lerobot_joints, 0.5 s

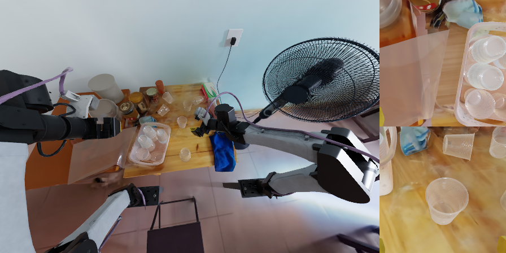R joints 37 96 50 14 -19 -18, 334 8 133, 44 74 -50, 88 -46 10, 81. L joints 18 68 84 -80 9 17, 238 363 288, 46 -1 -89, -1 -100 1, 94. Camera 46 73 638, 46 -6 -89, -6 -100 3
{"right_j1.pos": 37.0, "right_j2.pos": 96.4, "right_j3.pos": 50.1, "right_j4.pos": 14.3, "right_j5.pos": -19.0, "right_j6.pos": -18.4, "right_grip.pos": 85, "left_j1.pos": 18.5, "left_j2.pos": 67.9, "left_j3.pos": 83.8, "left_j4.pos": -80.0, "left_j5.pos": 9.0, "left_j6.pos": 16.5, "left_grip.pos": 99}

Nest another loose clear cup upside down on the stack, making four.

{"right_j1.pos": 32.8, "right_j2.pos": 113.6, "right_j3.pos": 45.9, "right_j4.pos": 47.0, "right_j5.pos": -30.1, "right_j6.pos": -10.1, "right_grip.pos": 86, "left_j1.pos": 18.5, "left_j2.pos": 67.9, "left_j3.pos": 83.8, "left_j4.pos": -80.0, "left_j5.pos": 9.0, "left_j6.pos": 16.5, "left_grip.pos": 100}
